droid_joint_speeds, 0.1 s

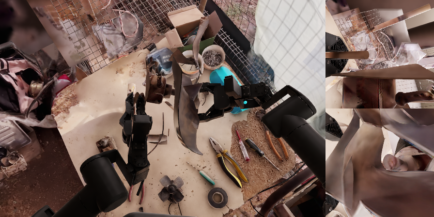R joints -54 -38 70 -72 -36 -6 58, 488 2 149, -8 89 -46, 99 13 8, 83. L joints 5 24 -32 -136 24 43 61, 458 164 206, 93 25 -26, 19 -96 -22, 12. Camera 141 17 920, 38 7 -92, 16 -99 -1

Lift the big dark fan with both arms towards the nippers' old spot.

[0.06, 0.16, -0.16, 0.37, 0.15, -0.24, 0.38, 0.60, 0.04, -0.22, -0.20, 0.12, -0.20, -0.06, 0.26, 1.00]
